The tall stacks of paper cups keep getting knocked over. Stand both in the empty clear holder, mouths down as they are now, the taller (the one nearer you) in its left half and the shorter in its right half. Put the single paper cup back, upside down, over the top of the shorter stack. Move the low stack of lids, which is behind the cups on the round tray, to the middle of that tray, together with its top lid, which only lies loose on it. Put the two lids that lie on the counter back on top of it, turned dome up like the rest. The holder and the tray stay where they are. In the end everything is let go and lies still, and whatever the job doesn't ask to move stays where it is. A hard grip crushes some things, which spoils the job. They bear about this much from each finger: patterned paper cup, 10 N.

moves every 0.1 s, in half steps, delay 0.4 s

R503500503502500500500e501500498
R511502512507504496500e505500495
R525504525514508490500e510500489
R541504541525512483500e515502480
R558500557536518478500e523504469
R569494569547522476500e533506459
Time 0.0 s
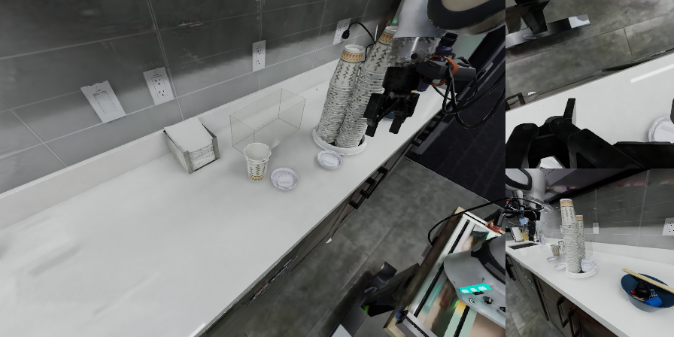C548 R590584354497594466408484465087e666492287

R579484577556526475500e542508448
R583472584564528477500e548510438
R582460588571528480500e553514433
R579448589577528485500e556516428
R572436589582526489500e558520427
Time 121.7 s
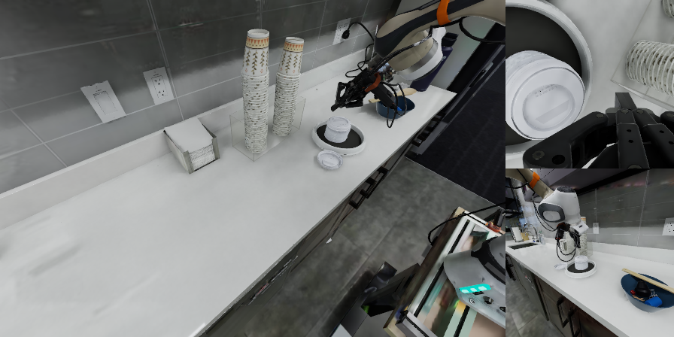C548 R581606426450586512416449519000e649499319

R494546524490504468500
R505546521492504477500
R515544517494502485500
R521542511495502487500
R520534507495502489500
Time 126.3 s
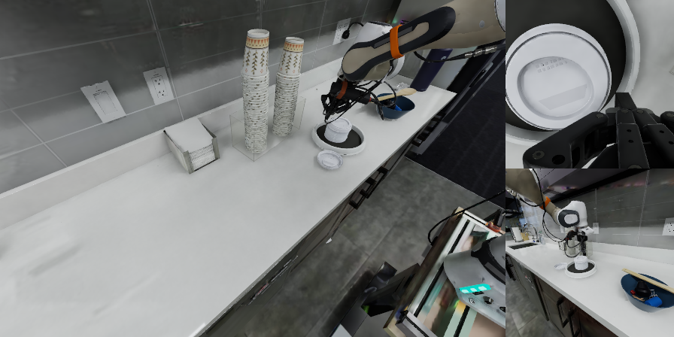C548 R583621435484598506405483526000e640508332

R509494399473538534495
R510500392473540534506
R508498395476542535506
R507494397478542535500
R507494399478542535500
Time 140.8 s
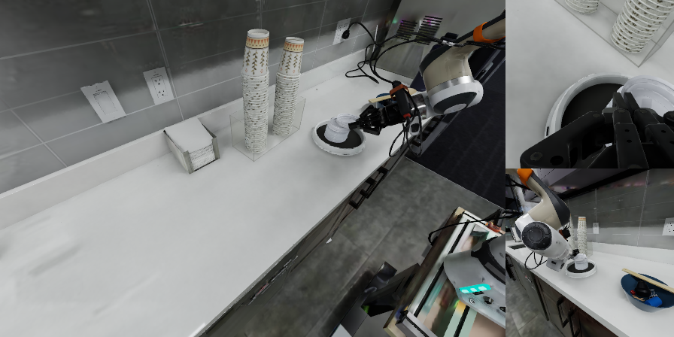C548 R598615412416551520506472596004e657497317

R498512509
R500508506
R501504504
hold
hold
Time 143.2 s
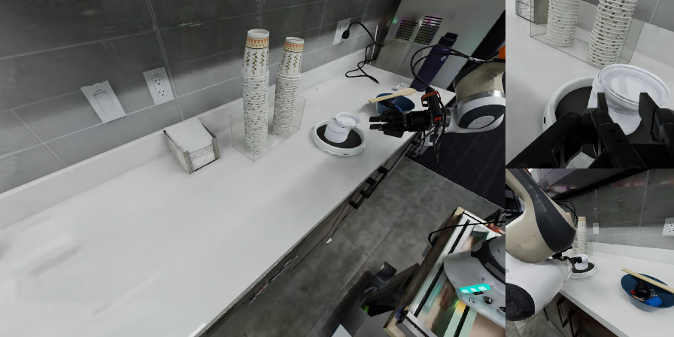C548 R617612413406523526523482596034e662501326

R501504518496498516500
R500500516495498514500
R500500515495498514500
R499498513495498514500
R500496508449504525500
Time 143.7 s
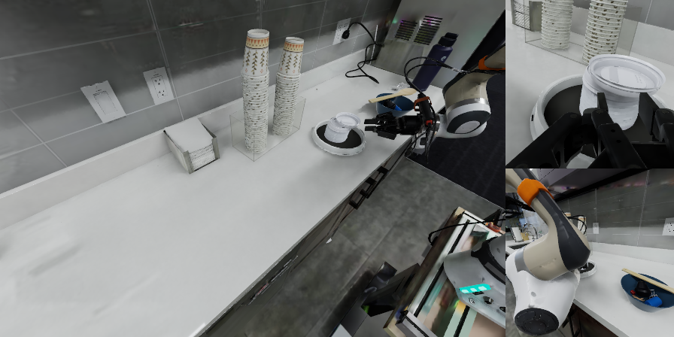C548 R617618418405517525523487596034e661507337

R501492504409510533500
R502490501413508532500
R502486500395510535500
R503484497382512538500
R503486495401510533500
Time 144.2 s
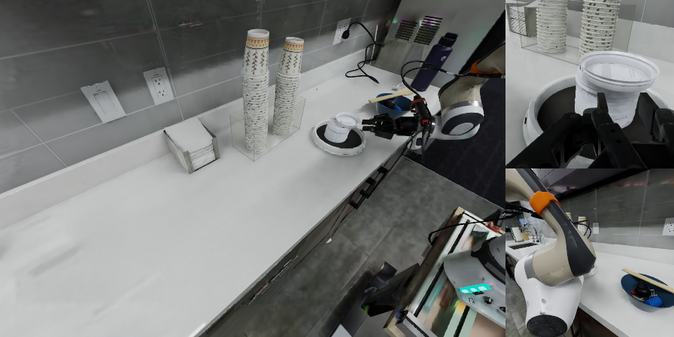C548 R616620421404514525525498597034e660510341

R503486495389510535500
R502488493379510537500
R502488491399508532500
R504488491389508535500
R503490489379508537500
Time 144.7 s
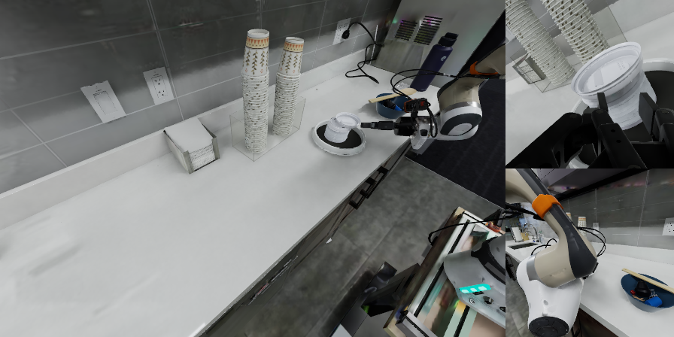C548 R616620422404513526529559576034e661511342

R505490488401506532500
R505490486435500521500
R505490486466496513500
R502490485482494509500
R502490485489494507500
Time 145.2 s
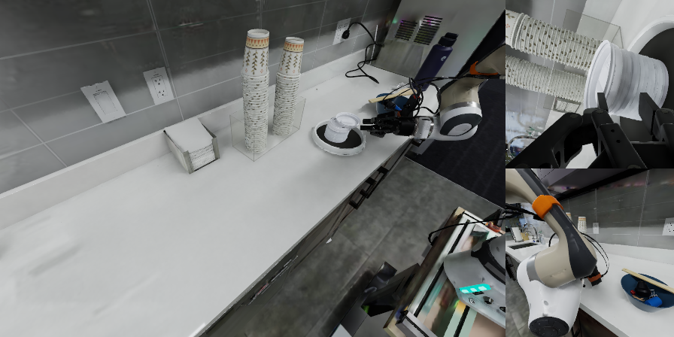C548 R616620423405512527517597518034e661511342

R502490485493492506500
R502490485493492506500
R503490487495494505500
R502492493497496503500
R501494496
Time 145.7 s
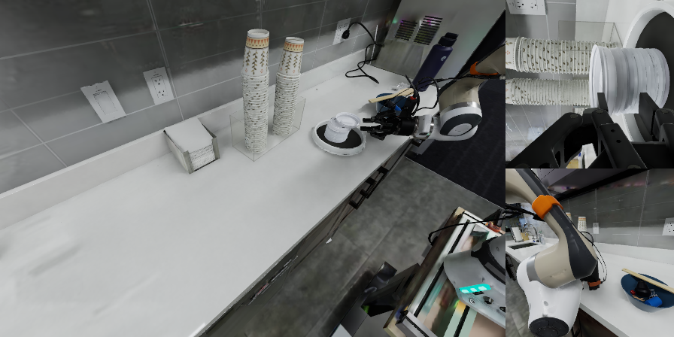C548 R616620423405512528512599499034e662511342

R500496498
hold
hold
hold
hold
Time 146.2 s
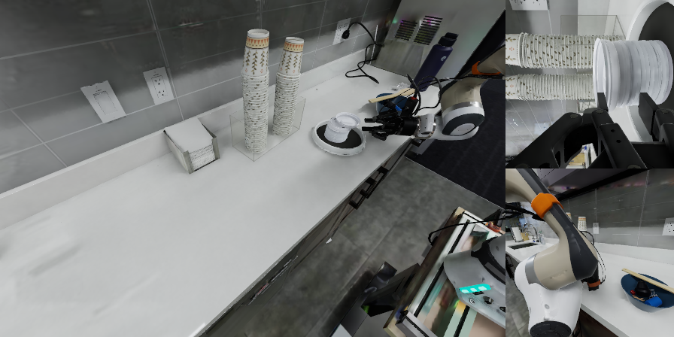C548 R617619421404511525510599497034e663511342

R489502507
R479502514
R470504520
R467506525
R467510525
R470512526
R472512526500506498500
R471512524499508496500
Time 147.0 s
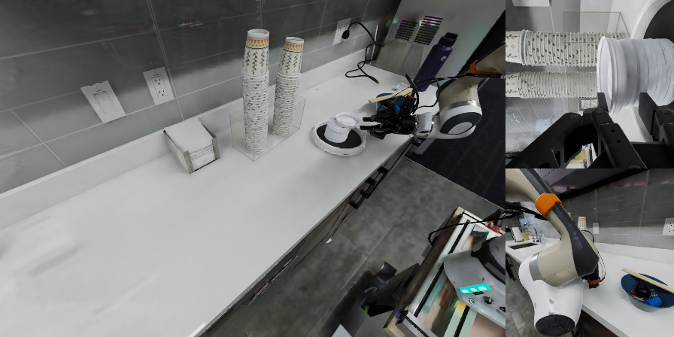C548 R614617421403510523509600497034e662511342

R479512522499508496500
R487514520499508496500
R492514518499508496500
R497514519499508496500
R499514519499508496488
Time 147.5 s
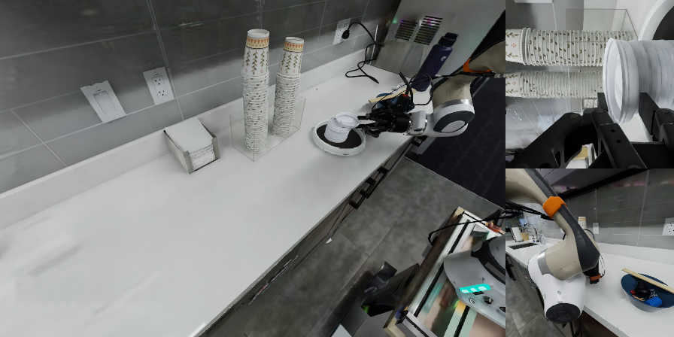C548 R609617423403509521508600498034e661512342

R498514517499508496488
R497512513499506496491
R496510507
R497504505
hold
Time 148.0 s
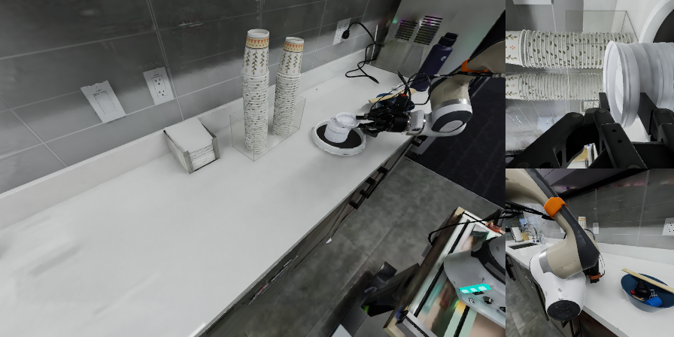C548 R608617424403509522509600498027e661512342

hold
R504500501
hold
hold
R504500499500500500492
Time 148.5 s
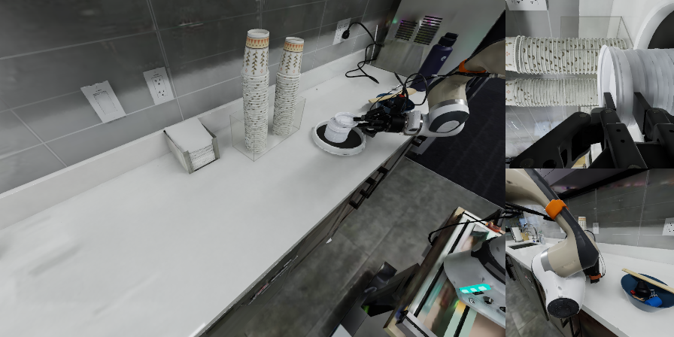C548 R607618425404511524510599497022e660512343

R501500498500500500492
R500498498500500500494
hold
hold
hold
hold
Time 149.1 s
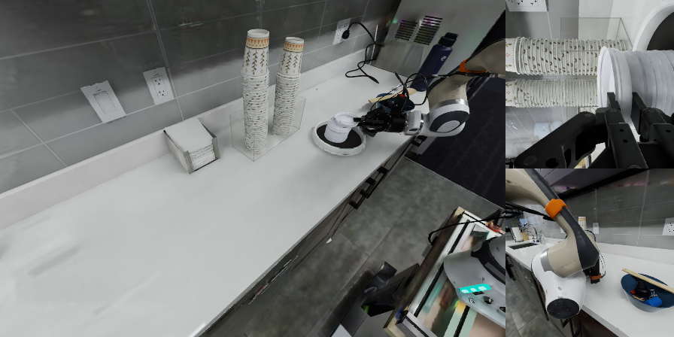C548 R608618425404511525510599497016e660512342

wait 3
R498484499507500496500
R496468499513498495500
R492444500524496488500
R490422501535496483500
R489422497534496481500
R491428490530496482500
R497454482562490476500
R502478477593484470500
R506496476619480464500
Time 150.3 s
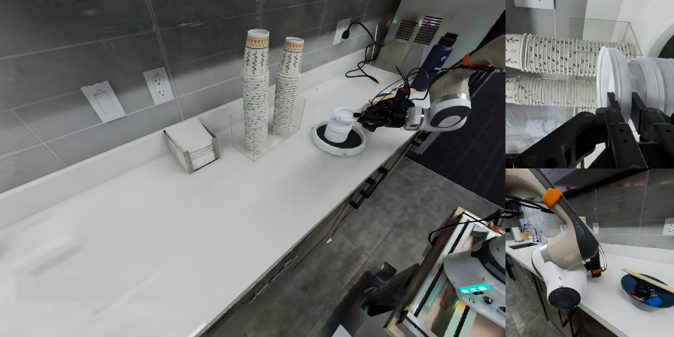C548 R606612428404512525514599506015e659509339

R507506478630478461500
R506506482636476459500
R504502484639476460500
R503500487639476460500
R503500487639476460500
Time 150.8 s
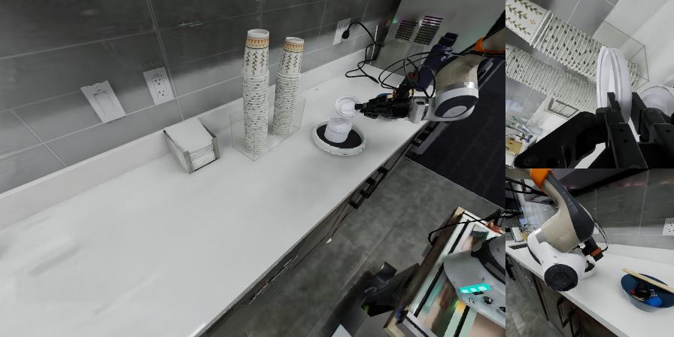C548 R605604428404514526526582551015e659505333

R503498489639476462500
R502498491639478462500
R502496491639478462500
R502494491640478464500
R502494493641478464500
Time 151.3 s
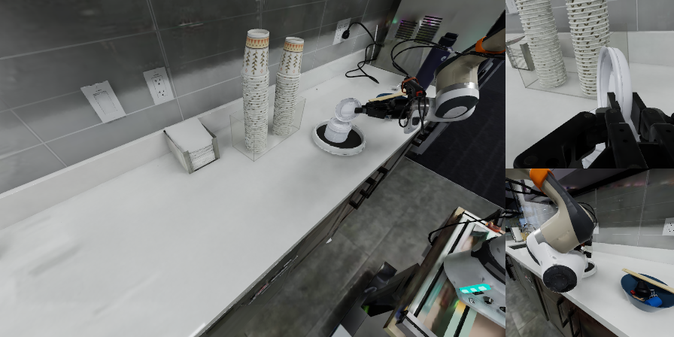C548 R605605427404515525526507596015e659505333

R502492493642478466500
R502490493640476466500
R500488492640476466500
R500488492602482478500
R500486492561488489500
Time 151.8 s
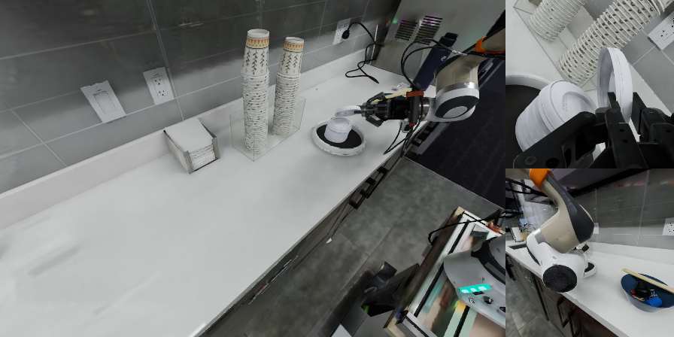C548 R605606427404517524505427568015e659505333

R502486491530494496500
R502486491516496500500
R501486489511496501500
R501486489509498502500
R502490491507498502500
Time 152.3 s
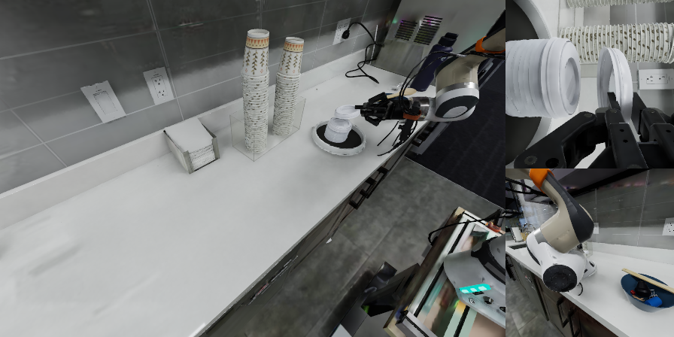C548 R605606427405517525485402510015e659504333

R502492491
R500496492
R500500494
hold
hold
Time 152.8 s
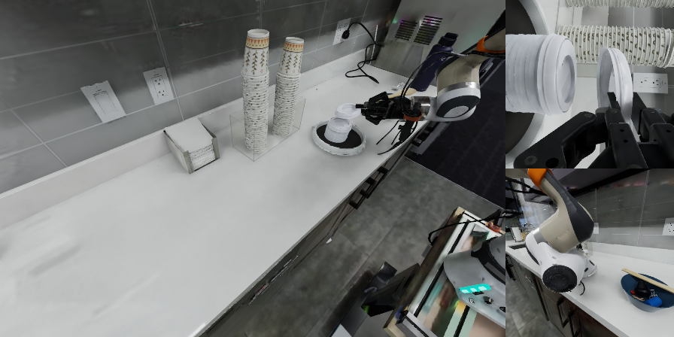C548 R606605427404516524485401504015e659504332

hold
hold
hold
R488512501500500498500
R475522500499500496500
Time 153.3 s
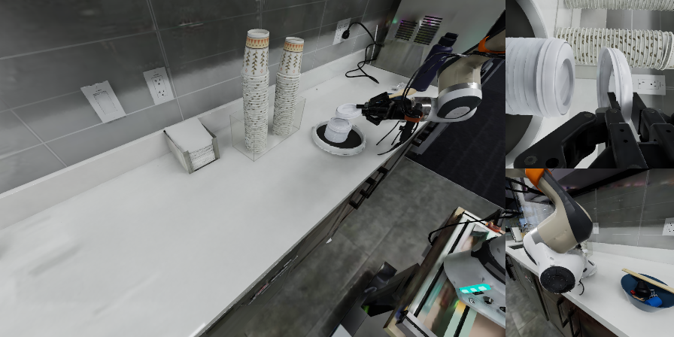C548 R606605426404515524485401504015e659504332

R475524500
R472532503
R473540509499502494500
R476544510499504494500
R479542514499504494500
R485542514499504494500
R491540515499504494500
R494538516499504494500
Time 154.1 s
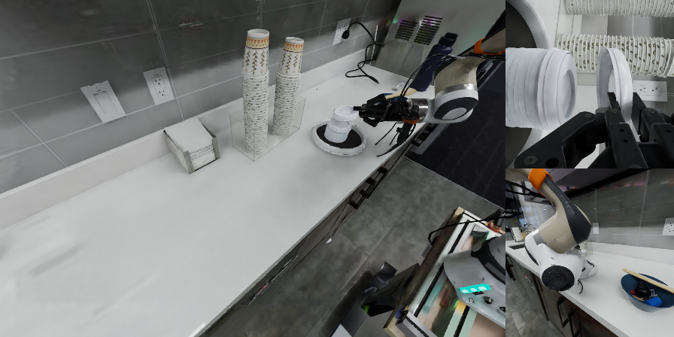C548 R602606424404515522485401504015e659504332

R494538518499504496500
R496540517499504496500
R497538519
R495532520
R495526520
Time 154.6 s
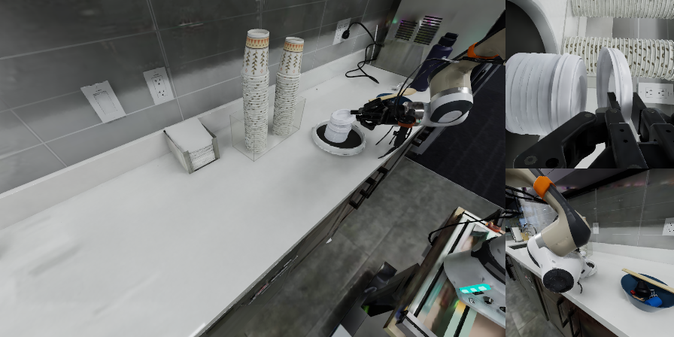C548 R601610423404516522484401504015e658505334

R495520520
R495518522
R495518522
R495518520
R495516514
